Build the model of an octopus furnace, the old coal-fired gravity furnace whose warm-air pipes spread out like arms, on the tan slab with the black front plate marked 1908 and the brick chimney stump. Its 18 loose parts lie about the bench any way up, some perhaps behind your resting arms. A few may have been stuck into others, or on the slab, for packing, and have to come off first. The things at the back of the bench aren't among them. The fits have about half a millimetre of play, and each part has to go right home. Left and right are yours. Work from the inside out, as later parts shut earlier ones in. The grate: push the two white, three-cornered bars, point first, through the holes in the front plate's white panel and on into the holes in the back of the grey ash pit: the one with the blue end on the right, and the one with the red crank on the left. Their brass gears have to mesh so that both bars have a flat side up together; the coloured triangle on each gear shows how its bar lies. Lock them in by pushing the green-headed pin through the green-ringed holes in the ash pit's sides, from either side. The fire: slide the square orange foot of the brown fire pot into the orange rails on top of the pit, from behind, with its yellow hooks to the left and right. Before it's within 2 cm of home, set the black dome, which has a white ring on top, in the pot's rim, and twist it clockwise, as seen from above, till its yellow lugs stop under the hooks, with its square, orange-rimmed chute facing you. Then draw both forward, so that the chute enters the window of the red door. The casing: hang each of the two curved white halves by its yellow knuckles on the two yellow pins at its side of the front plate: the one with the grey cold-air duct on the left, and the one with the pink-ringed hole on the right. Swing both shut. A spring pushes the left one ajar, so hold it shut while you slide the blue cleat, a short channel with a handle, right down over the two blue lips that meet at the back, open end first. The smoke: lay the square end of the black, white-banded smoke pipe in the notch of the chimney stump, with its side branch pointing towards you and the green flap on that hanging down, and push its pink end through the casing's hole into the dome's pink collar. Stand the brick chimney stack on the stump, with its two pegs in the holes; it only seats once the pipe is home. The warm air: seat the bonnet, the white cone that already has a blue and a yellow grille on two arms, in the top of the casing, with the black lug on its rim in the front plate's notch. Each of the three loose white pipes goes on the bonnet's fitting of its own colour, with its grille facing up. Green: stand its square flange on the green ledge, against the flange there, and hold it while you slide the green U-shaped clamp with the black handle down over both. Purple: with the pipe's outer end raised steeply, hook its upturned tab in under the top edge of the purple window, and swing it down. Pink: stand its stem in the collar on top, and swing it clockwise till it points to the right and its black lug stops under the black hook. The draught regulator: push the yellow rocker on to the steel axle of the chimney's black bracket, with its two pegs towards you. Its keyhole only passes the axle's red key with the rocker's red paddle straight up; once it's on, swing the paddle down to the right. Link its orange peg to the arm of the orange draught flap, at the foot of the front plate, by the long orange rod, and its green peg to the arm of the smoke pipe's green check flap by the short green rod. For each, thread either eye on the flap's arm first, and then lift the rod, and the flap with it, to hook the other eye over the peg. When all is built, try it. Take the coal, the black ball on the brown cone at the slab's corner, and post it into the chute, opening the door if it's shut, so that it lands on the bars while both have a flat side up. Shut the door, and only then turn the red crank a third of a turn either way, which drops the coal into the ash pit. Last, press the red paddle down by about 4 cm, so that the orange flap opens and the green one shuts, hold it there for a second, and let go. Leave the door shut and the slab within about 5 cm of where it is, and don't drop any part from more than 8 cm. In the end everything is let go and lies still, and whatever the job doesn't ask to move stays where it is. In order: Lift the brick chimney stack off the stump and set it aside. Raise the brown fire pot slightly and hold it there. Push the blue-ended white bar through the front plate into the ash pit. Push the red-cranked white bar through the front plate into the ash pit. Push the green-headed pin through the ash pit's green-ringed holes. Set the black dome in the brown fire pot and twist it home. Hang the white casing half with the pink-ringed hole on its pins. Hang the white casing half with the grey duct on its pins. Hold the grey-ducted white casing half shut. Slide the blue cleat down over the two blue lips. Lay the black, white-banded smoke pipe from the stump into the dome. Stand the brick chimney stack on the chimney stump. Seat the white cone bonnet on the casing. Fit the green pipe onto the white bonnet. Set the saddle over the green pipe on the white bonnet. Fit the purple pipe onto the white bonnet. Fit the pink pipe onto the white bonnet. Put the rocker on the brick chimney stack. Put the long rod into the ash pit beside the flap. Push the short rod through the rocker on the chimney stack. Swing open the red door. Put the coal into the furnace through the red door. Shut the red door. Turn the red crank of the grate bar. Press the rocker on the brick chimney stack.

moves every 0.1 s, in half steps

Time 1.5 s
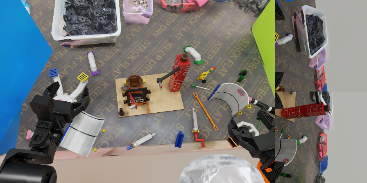C566 R590660309476525594597501524094e580683185 L451659336518524595598500482095e435691217

R483498517492502499500
R466494534482502497500
R447478549482500493469
R447476555486498493469e601478638
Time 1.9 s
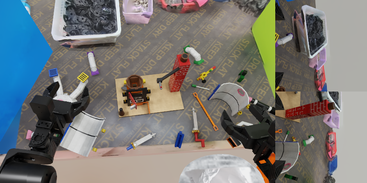C566 R583661315479538590598502522084e589685204 L451659336518524595598500482095e435691217

R462476536492498497473e611452569
R474488536480504497486e633424574
R465484546474506496500e664384588
R449480557466506494500e681342603
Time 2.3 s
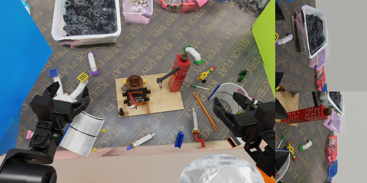C566 R575658322478542588597500524064e604676216 L451659336518524595598500482095e435691217

R446486562457510493500e674312619
R452500563447514491500e643300635
R464516562445516489500e591314645
R474518562451516485500e533356638
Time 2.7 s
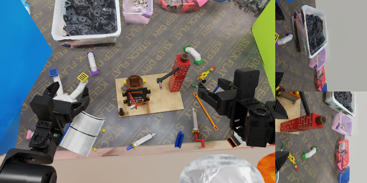C566 R564655333482562577598503521064e623651237 L451659336518524595598500482095e435691217

R468506562459512487500e486398635
R456494563467508490500e458426629
R453488557476504494500
R470492536486502495500
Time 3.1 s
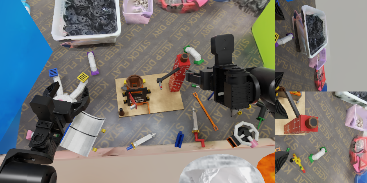C566 R556655343489578562599501515064e617637260 L451659336518524595598500482095e435691217

R476492530488502497500
R478494525488502497500e480452539
R476494526490500499500e486446533
R487494521492502497500
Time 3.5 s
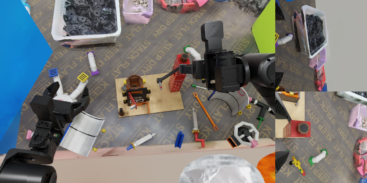C566 R552654348491582556599501514064e613630267 L451659336518524595598500482095e435691217

R485496517492502499500
R487496513494500498500
R491496513496500498500e497460510
R491498511496502498500e502454506
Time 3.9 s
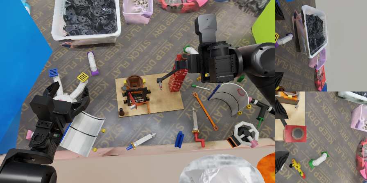C566 R549654350491585552599501514064e610626271 L451659336518524595598500482095e435691217

R499496510496502496500
R495498508
R493498508496500500500
R496498504e500474502
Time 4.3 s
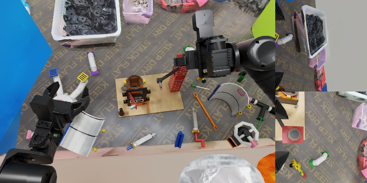C566 R548654352493586550599500513064e609622272 L451659336518524595598500482095e435691217

Re504476498
R504498502
hold
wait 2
R496508504
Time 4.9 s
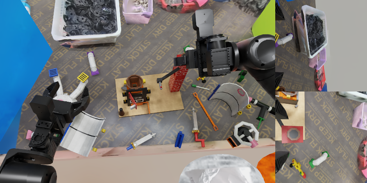C566 R548654352493586550599500513064e609619272 L451659336518524595598500482095e435691217

R497516510
R495528514
R497532514e496486504
R497530512498500498500e498482502
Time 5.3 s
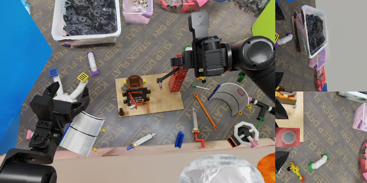C566 R546658355492586550599501514064e608619273 L451659336518524595598500482095e435691217

R507512510
R502510506
R501512508
R498514506
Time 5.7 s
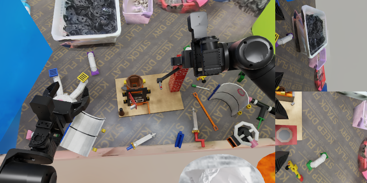C566 R547660357494586550599500513064e608618273 L451659336518524595598500482095e435691217

R498516504
R498516506e498490502
R500516506e498490502
R504510506
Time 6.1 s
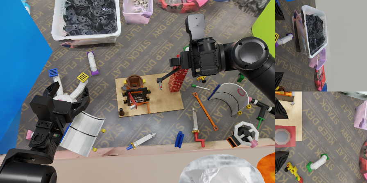C566 R546663358493587550599500514064e607617274 L451659336518524595598500482095e435691217

R504504504500502500460
R502504502498502500460
R502504500498500500460
R500502500500500500461
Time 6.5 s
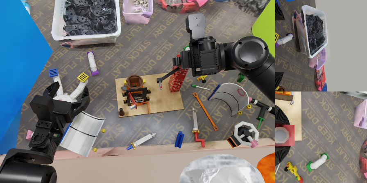C566 R547663358494587550599500513040e607617274 L451659336518524595598500482095e435691217

R500502500500500500461
R500502500500500500461
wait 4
R500496500
R500490500
R500478500
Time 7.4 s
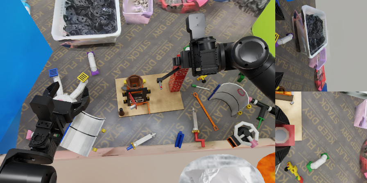C566 R547663358494587549599500513040e607617274 L451659336518524595598500482095e435691217

R500468500
R500460502
R498460502
R498470504
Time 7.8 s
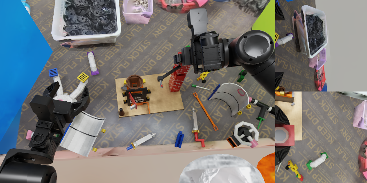C566 R547659357494587548599500513040e606615274 L451659336518524595598500482095e435691217

R498482504
R500488504
R500488504
R500488502
R500488502
R498490502
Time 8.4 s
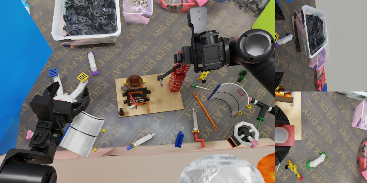C566 R547657358494587549599500513040e606614274 L451659336518524595598500482095e435691217

R500492502
R500494502
hold
hold
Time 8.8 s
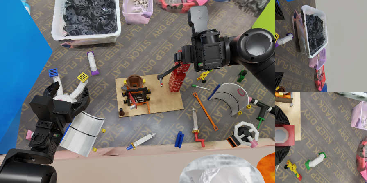C566 R547657358494587549599500513040e607614274 L451659336518524595598500482095e435691217

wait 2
R522502507500504500490
R545504513500508500490
R565510520500512500490
R569516520500512500490
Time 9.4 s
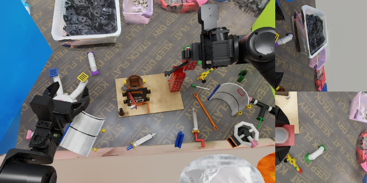C566 R556657361497586550600500507040e609614273 L451659336518524595598500482095e435691217

R565520518500512500490
R563526518498512500490
R561532518498510500490
R561534516498510500490
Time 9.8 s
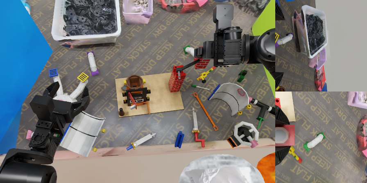C566 R568661365501586550600500500040e611615270 L451659336518524595598500482095e435691217

R563536514498510500490
R561538516500510500490
R561538514500512500490
R559540514498512500490
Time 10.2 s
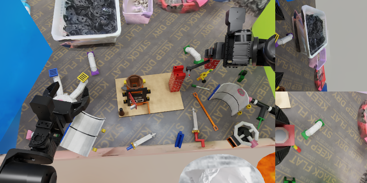C566 R581668369504586550600500492040e613617269 L451659336518524595598500482095e435691217

R559540516498510500490
R559542514498510500490
R557546512498510500490
R561548512498510500490
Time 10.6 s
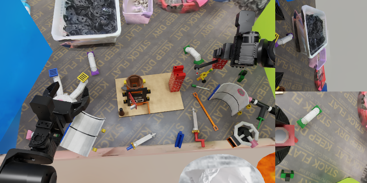C566 R592675372507586550599500486040e613619269 L451659336518524595598500482095e435691217

R557546512498510500490
R555548513498510500490e494524504
R551552513498510500490e490526507
R543550509498508502490
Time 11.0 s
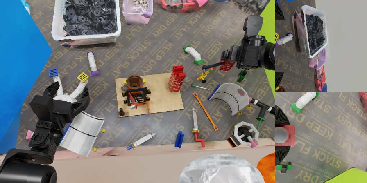C566 R603683375511587549598500479040e612622269 L451659336518524595598500482095e435691217

R526532506
R520528505500504500490
R518530505
R522532503498504498490
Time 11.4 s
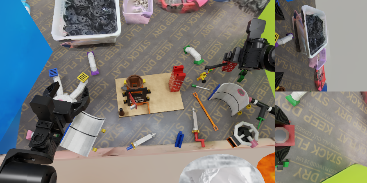C566 R608688377512586549597500476040e611623270 L451659336518524595598500482095e435691217

R518526501
R512522501
R510520501498502500490
R510518501
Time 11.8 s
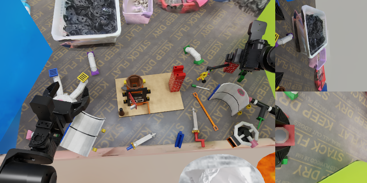C566 R611691377513587548597500475040e610624271 L451659336518524595598500482095e435691217

R506516502
R508514501500502500490
R508514501
R506514500
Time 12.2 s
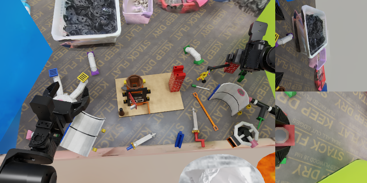C566 R612693378513587548596500474040e609624271 L451659336518524595598500482095e435691217

R504510498
R500508498
R500508498
R500508498
R500506498
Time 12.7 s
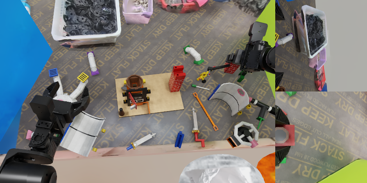C566 R613693378513587548596500474040e609624271 L451659336518524595598500482095e435691217

R500504498
hold
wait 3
R500506500
R500510500
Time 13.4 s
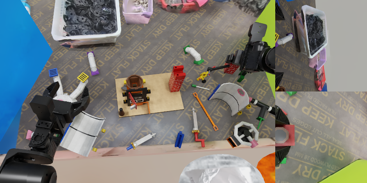C566 R613694378513587548596500474040e609625271 L451659336518524595598500482095e435691217

R500514498498500500490
R500510500
R500510500
R502512498498502500490
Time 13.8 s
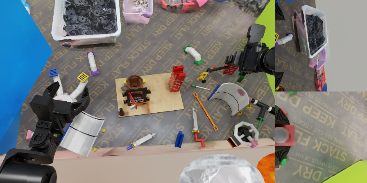C566 R612696378513587547597500474040e608625272 L451659336518524595598500482095e435691217

R500514498
R500510500498500500490
R502506500
hold
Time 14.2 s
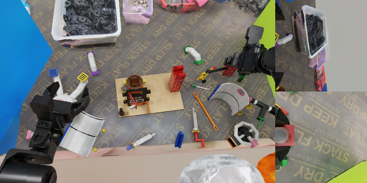C566 R612698378513588547596500474040e607626273 L451659336518524595598500482095e435691217

hold
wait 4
R500498500500500500516
R500498500500500500516
R500498500500500500515
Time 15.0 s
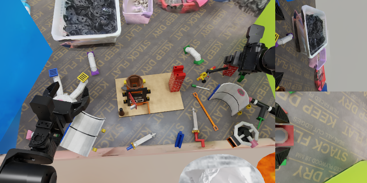C566 R613697378513587547596500474051e607625273 L451659336518524595598500482095e435691217

R500506498498500500507
R500506496
R500504498
hold
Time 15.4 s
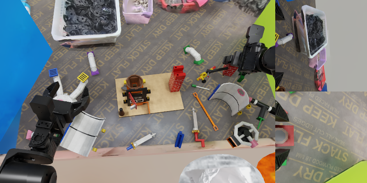C566 R613698378513588546596500474055e607625273 L451659336518524595598500482095e435691217

hold
R498492494
R497482490
R495464482
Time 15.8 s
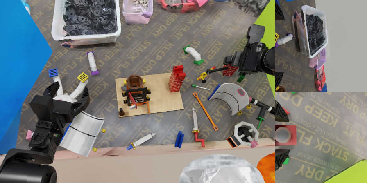C566 R612696376513588546596499473055e609625272 L451659336518524595598500482095e435691217

R493450476
R493466486
R496486498
hold
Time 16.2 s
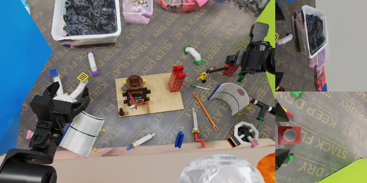C566 R611691374513588546596499474055e612624269 L451659336518524595598500482095e435691217

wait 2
L508504501492498501500
L516508503484496501500
L541506509482494499500
L533500510484496499500
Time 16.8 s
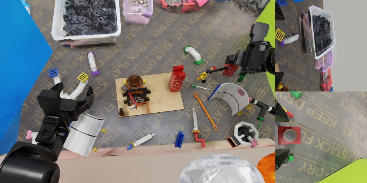C566 R611690374513588546596500474055e612624269 L455661337515534593599498485095e439690227

L543508509474498500500e426462603
L535518514462490502500e424448623
L559524514452488501500e414432636
L547518507456488501500e413434618
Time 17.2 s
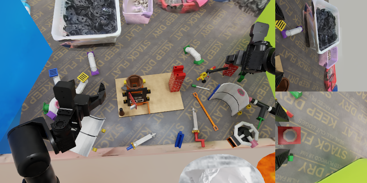C566 R611690374513588546596500474055e612624269 L464663340514541590599497486095e430685238

L552532505446486501500e339384624
L556548504438484504500e298318639
L528562500442484510500e335332611
L514576503445480515500e384318605
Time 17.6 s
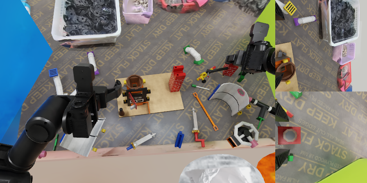C566 R611690374513588546596500474055e612624269 L476666340511563577599492492095e409665257

L529556516455482513500e452332603
L533524514476492507500e493392573
L533516518480492507500
L551524515470492504500
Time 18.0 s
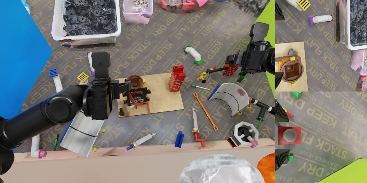C566 R611690374513588546596500474055e612624269 L482673342504577563600495500095e405644270

L543514513480494503500e535434552
L539512516480494503500
L553524513470492502500
L543516513480494501500
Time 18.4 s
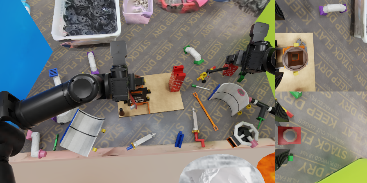C566 R611690374513588546596500474055e612624269 L494677344500589546600496506095e417633281

L533514516480492503500
L541520511472492502500e564458532
L533512512480494501500e552458525
L509516515492496502500
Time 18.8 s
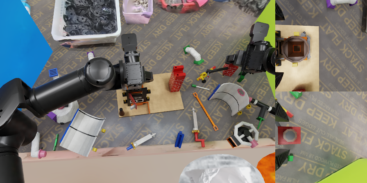C566 R611690374513588546596500474055e612624269 L501681346498595532599498510095e427626286

L503528512494498502500
L504532508492498501500
L504526506494498500500e512472505
L502520504496498500500e508462505
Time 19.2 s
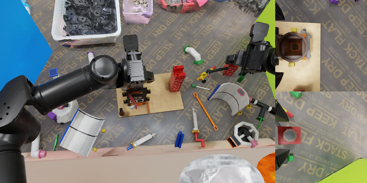C566 R611690374513588546596500474055e612624269 L502686347499596528599498512095e430625287

L497512508
L498514506498498502500
L502516504496500500500
L504516504e512482503
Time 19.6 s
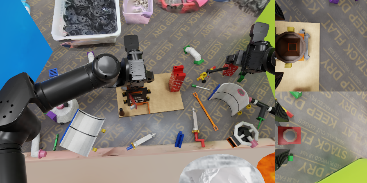C566 R611690374513588546596500474055e612624269 L502689349498596526599499512095e432622288

L502512502496498500500e510476503
L496502504
L498500504
hold
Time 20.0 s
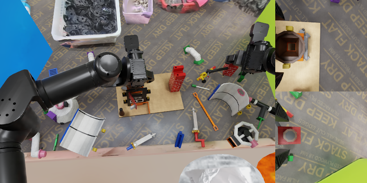C566 R611690374513588546596500474055e612624269 L502690349497597525599500513095e433620288

hold
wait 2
L502506500
L502512500
L500510500
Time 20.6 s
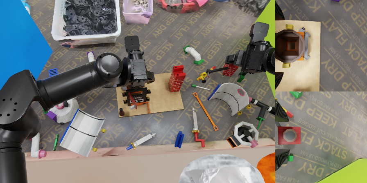C566 R611690374513588546596500474055e612624269 L503691349497597525599499513095e433620289

L498512502
L500512504
L500514502e506494502
L500514502e506492502
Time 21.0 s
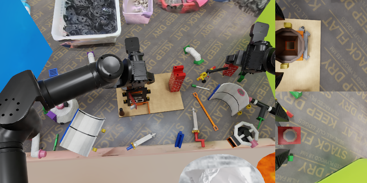C566 R611690374513588546596500474055e612624269 L503693349498597525599499513095e434620289

L496514506
L496512504
L498512502
L500512502
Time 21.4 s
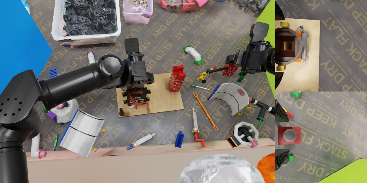C566 R611690374513588546596500474055e612624269 L503695350497597525599499513095e435620289

L498508502500502502460
L498504500500502502460
L500502500500500500460
L500502500500500500460
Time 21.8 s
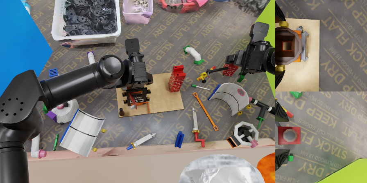C566 R611690374513588546596500474055e612624269 L502696350497597525599500512089e435620289

L500502500500500500460
L500502500500500500460
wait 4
L498500506
L499500512
